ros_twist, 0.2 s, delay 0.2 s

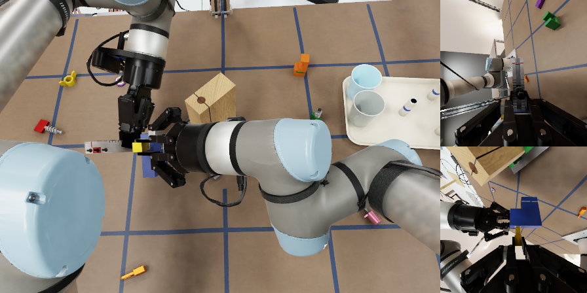R 415 130 281, 29 80 -53, -87 -1 -49, 18. L 454 176 221, -85 23 -47, 46 -9 -88, 27. Camera 170 -22 809, 41 3 -91, -2 -100 -4

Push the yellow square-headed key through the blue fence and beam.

right_twist: {linear: {x: 0.005, y: 0.001, z: -0.008}, angular: {x: 0.00, y: 0.00, z: 0.00}}
right_gripper: {position: 0.000}
left_twist: {linear: {x: 0.000, y: 0.000, z: 0.000}, angular: {x: 0.00, y: 0.00, z: 0.00}}
left_gripper: {position: 0.000}
